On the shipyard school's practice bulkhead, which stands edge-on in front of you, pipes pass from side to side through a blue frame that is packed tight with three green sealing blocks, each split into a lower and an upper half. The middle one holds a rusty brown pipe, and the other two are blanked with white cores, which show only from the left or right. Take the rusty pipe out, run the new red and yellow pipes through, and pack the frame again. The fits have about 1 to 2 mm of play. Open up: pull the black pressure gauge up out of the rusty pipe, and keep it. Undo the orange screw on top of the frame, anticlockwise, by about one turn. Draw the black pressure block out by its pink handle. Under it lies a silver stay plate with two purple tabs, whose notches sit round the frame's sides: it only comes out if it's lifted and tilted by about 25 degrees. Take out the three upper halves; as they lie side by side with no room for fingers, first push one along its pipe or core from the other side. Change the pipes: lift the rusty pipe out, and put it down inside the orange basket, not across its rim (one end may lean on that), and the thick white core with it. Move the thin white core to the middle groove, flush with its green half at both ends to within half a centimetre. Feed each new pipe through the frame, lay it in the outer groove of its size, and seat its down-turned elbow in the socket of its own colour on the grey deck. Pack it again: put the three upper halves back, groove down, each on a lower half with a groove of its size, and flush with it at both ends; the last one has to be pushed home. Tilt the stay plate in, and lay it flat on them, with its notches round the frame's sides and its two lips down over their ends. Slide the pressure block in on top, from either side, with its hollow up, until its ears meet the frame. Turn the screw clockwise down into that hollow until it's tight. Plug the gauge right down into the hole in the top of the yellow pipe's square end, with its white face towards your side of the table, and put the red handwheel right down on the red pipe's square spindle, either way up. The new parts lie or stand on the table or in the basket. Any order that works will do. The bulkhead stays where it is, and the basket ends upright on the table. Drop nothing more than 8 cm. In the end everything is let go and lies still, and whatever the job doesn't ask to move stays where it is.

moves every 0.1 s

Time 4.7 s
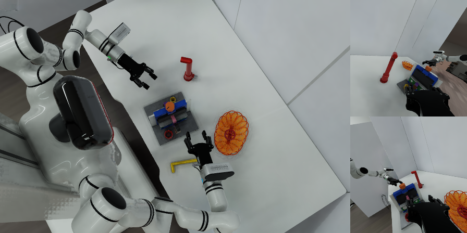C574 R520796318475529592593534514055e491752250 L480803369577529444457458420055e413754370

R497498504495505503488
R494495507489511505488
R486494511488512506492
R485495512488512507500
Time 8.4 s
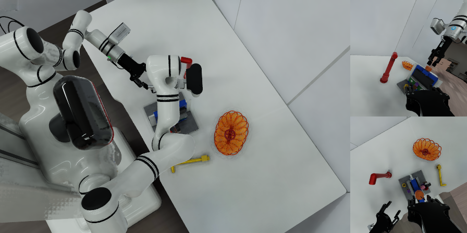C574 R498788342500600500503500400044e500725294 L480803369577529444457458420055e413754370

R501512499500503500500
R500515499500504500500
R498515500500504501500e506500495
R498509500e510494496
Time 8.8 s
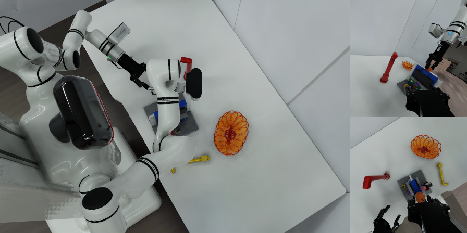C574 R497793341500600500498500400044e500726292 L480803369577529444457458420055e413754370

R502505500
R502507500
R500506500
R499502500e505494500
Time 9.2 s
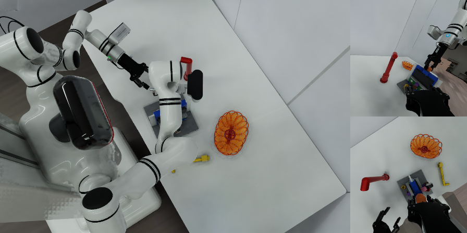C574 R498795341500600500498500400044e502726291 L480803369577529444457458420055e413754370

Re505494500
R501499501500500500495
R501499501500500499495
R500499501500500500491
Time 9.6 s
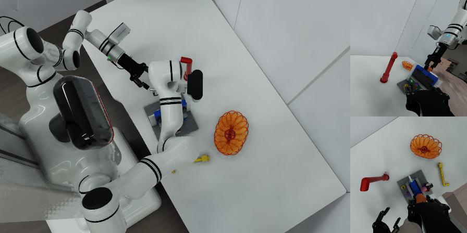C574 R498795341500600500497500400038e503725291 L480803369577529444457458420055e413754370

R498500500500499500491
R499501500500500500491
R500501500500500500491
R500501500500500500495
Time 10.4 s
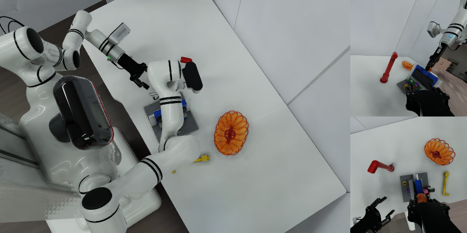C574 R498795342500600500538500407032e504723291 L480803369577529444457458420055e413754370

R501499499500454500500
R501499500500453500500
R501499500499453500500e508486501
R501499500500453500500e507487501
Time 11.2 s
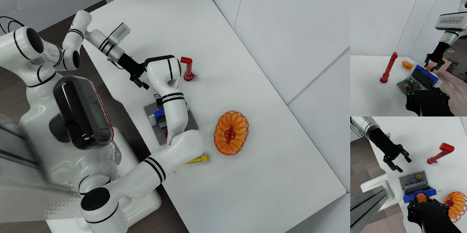C574 R498794342499600499597501526032e508716291 L480803369577529444457458420055e413754370

R501499501501453500500
R501499501501453500500
R500499501501453500500
R500499502500453500500
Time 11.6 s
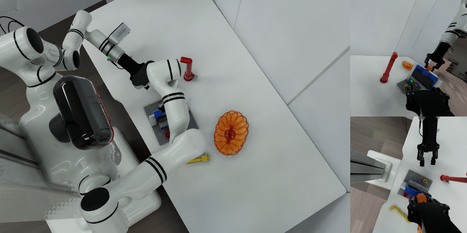C574 R498794341500600499555501584032e510713291 L480803369577529444457458420055e413754370

R500499502500453500500
R500499502501453500500
R499499501501453500500
R499499501501453500500
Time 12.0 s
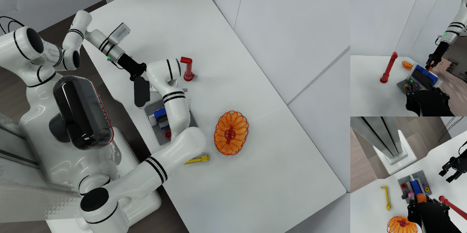C574 R498794341500600499485501599032e511711291 L480803369577529444457458420055e413754370

R499499501500453501500
R499499501500453501500
R499499501501454500500
R499499500501453500500e501502499
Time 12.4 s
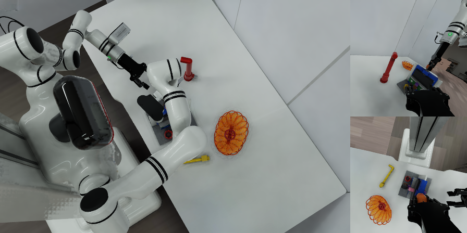C574 R498793341500600499424501565032e511709291 L480803369577529444457458420055e413754370

R499499500500453501500e500502499
R499499500500453501500
R499499500500453500500
R499499500500453500500
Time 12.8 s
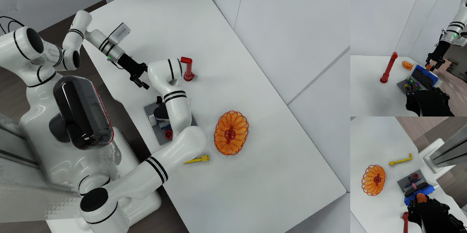C574 R498793341500600499400500497032e511709291 L480803369577529444457458420055e413754370

R499499500500453500500
R499499499500453501500
R499499499500453501500
R499499499500454500500e500502499
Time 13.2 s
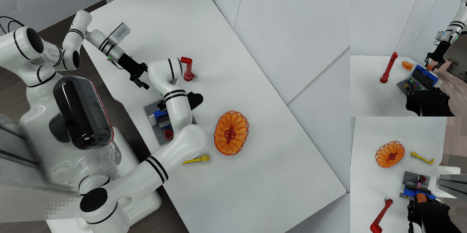C574 R498793342500600500427500432032e511707291 L480803369577529444457458420055e413754370

R500499499500453500500e500503499
R500499499500453500500
R500499499500453500500
R500499499500453500500
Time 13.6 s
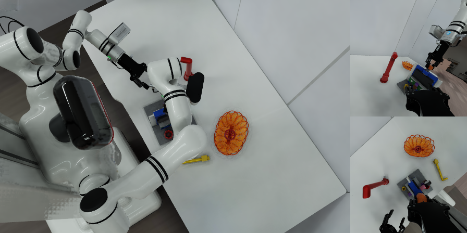C574 R498793342500600500491500400032e511707291 L480803369577529444457458420055e413754370

R500499499500453500500
R501499499500474500500
R501499499499495500500
hold
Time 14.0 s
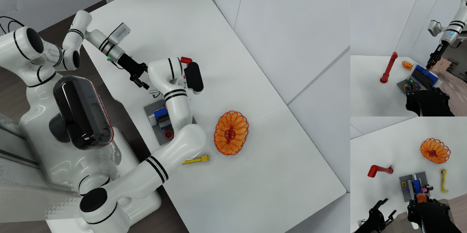C574 R498792342500600500521500402032e512706291 L480803369577529444457458420055e413754370

hold
hold
hold
R500500499500499500514
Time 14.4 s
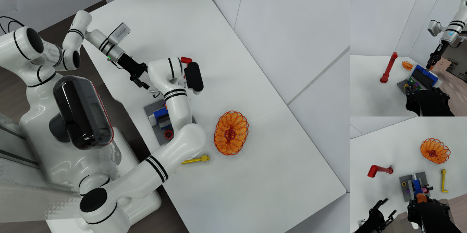C574 R498792341500600500522500402034e512706291 L480803369577529444457458420055e413754370

R500500499500499500512
R500500500500500500508
hold
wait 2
R501486499500497500500
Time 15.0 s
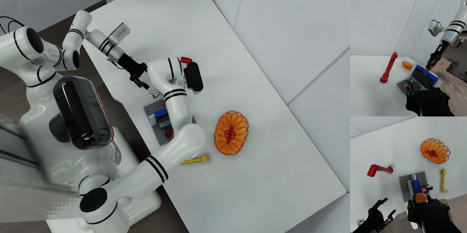C574 R498792341500600499523499403043e512706291 L480803369577529444457458420055e413754370

R502471497500495500500
R505473494500488500500
R507483489499483500500
R507488486498482501484
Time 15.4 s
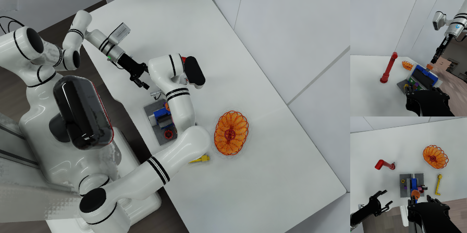C574 R499783338500600498542498409041e514701289 L480803369577529444457458420055e413754370

R507489487498482501484
R507489487499482501490
R506489487499481501500
R507493488498482501500
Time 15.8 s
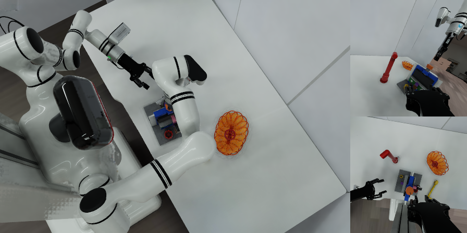C574 R502779332499600496566497425028e517698286 L480803369577529444457458420055e413754370

R505497491498482501500
R503504493499482501500
R503508494499482501500
R502513497498482501500
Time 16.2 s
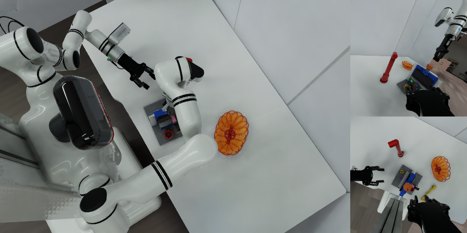C574 R503781329499600493584497446028e517699285 L480803369577529444457458420055e413754370

R501517499498482501500e496514503
R498519499499481501500e496516503
R498519498499481501500
R499519499498481501500
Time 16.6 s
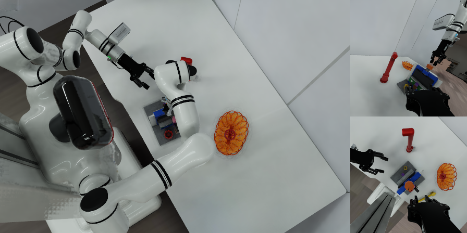C574 R504788329501600491596497472028e516704286 L480803369577529444457458420055e413754370

R499519499498482501500
R499519499499482501500
R499519499499481501500
R499519499498481501500
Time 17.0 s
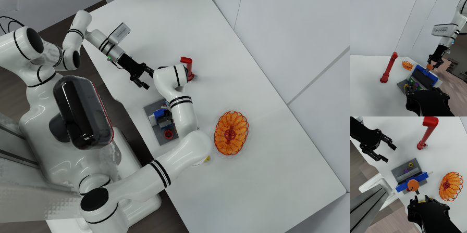C574 R504795328503599489600497500028e515707287 L480803369577529444457458420055e413754370

R498518500498481501500
R498517500499483501500
R498515499499486501500
R499512499499489501500
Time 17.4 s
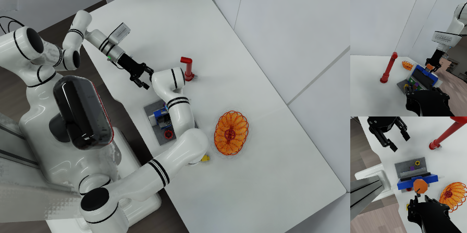C574 R504802328504599488597499524028e513710288 L480803369577529444457458420055e413754370

R499507500500494501500
R499505500500495501500
R499506500499494500500
R499507500499494500500
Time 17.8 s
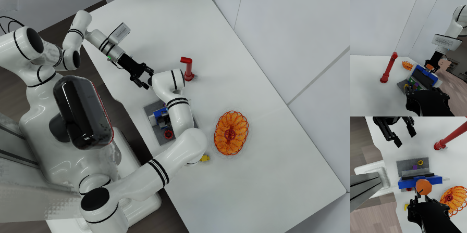C574 R504804327505599487595500532028e512711288 L480803369577529444457458420055e413754370

R498506501500493501500
R499506501500493501500
R499507500500494500500
R499504500
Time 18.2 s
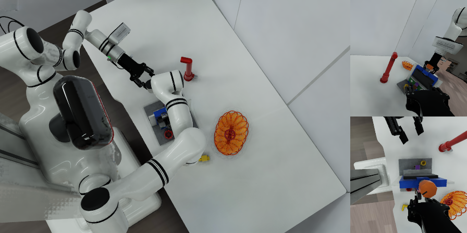C574 R504806327505599487592500540028e512712288 L480803369577529444457458420055e413754370

R498501500
hold
hold
hold
R501511498
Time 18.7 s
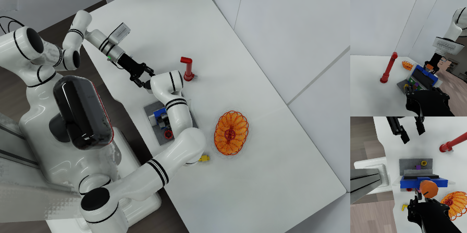C574 R504807327506599488591500540028e512713288 L480803369577529444457458420055e413754370

R501521496500501500500
R500520496
R498514499
R499507500
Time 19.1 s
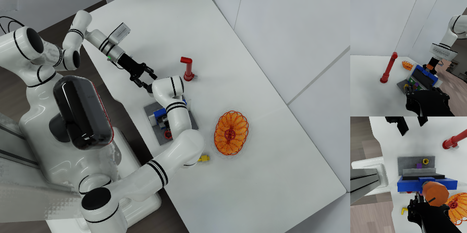C574 R505813326506599487592500539028e511716288 L480803369577529444457458420055e413754370

R499502499
R499500500500500500472
R500500500500500500472
R500500500500500500484
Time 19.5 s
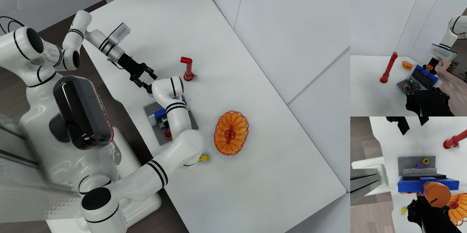C574 R504814326505599487592500539014e511716288 L480803369577529444457458420055e413754370

R500500500500500500487
R500500500500500500487
R500500500500500500487
R500492500
R500484500
R503480499501501500490
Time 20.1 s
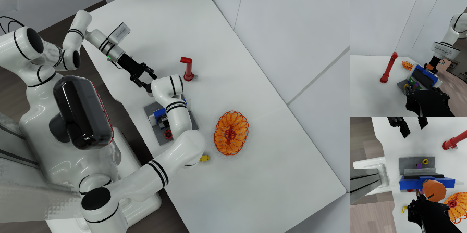C574 R504810326505599488592500540014e512715286 L480803369577529444457458420055e413754370

R506481497502501500490
R516491487506505500490
R524502478509509500490
R526506476508509500490
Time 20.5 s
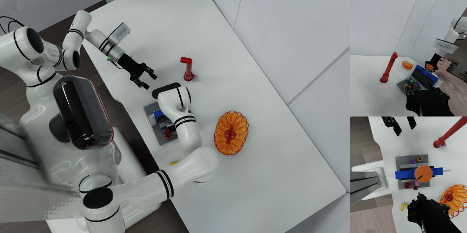C574 R509807321504600496594497533014e519713274 L480803369577529444457458420055e413754370

R524506478508509500490
R525507477510509500490
R526508475509509500490
R527508474509510500490
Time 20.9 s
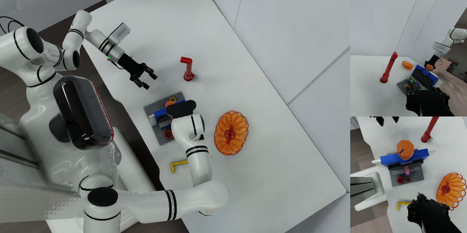C574 R518810313504599509598494521014e524715255 L480803369577529444457458420055e413754370

R526508474510510500490
R525508474509509500490
R525508474509509500490
R526508475510510500490
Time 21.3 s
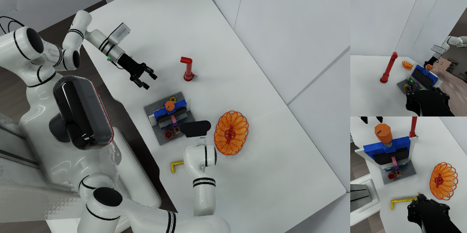C574 R528813304505597523599493509014e521716235 L480803369577529444457458420055e413754370

R524508474509510500490
R524507474509510500490
R525508474510510500490
R524508474508510500490e480505469
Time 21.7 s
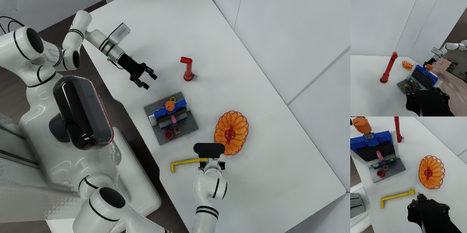C574 R538816294510593535600492495014e515717220 L480803369577529444457458420055e413754370

R522508474509510501490
R522508475511510501490
R522509473509510501490
R522507476509510501490
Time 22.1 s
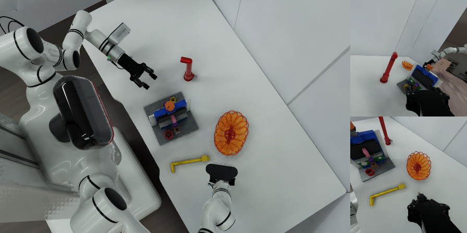C574 R548819284514588546598493483014e507720211 L480803369577529444457458420055e413754370

R522507477511511502490
R519509478510511502490
R515510480509510503490
R513509485509508502490
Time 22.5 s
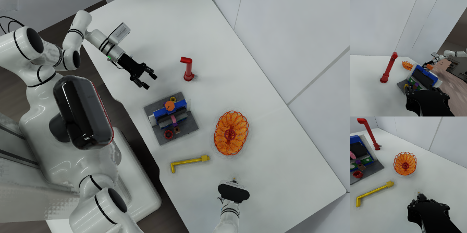C574 R557822274520581555595496470014e500727209 L480803369577529444457458420055e413754370

R512508487508508502490
R505506493506505502490
R503507498504502501490
R501510500503501501490
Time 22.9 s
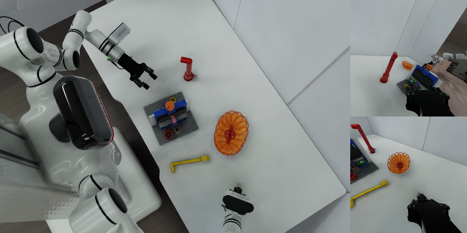C574 R560826270523578558594499465014e497732211 L480803369577529444457458420055e413754370

R500508502
R499505503501501501505
R499505501
R500506499
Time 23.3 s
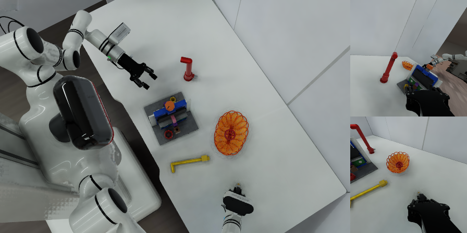C574 R561827271523577559593500464014e497734213 L480803369577529444457458420055e413754370

R499505498
R497507497
R497508496
R496509496
